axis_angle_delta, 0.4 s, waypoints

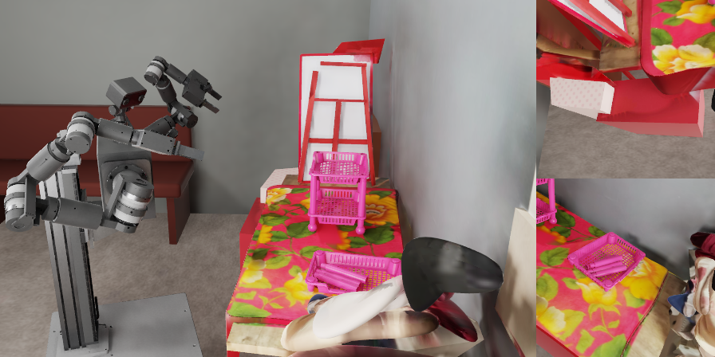R 251 -483 495, 93 0 -37, 10 -96 26, 86. L 484 407 438, 78 3 -63, -30 -86 -42, 86. Base. Head -47 33. Camera 48 -1915 947, 26 90 -34, 96 -28 0

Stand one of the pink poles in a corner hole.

right rotation: -0.29 -0.89 0.35 0.1; gripper: 8.5
left position: 0.0 0.0 0.0
base: 2.0 0.3 2.3
head: 0.1 -0.1
